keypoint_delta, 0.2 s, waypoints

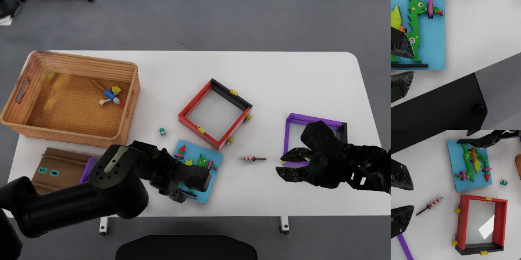R 241 715 203, -41 87 28, 55 -1 84, 25. L -10 820 152, 33 94 -12, -35 0 -94, 22. Camera 872, 2 92 39, 100 -2 0

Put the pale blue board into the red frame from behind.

R500500500498501496503500504 L502508499502499503499499494
